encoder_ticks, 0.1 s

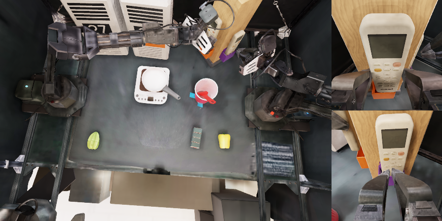R joints -32 -56 76 109 -19 -96, 193 -293 177, 72 54 -43, 58 -81 -5, 0. L joints 15 31 -23 35 29 -43, 231 -168 214, 47 -71 -53, -82 -57 3, 45. Camera -266 -15 873, 26 1 -97, 7 -100 1
1687,1415,2910,3284,1828,953,0,2224,2404,1786,2445,2382,1557,45

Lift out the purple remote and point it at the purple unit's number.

1678,1444,2908,3275,1831,959,0,2231,2408,1783,2453,2375,1561,0
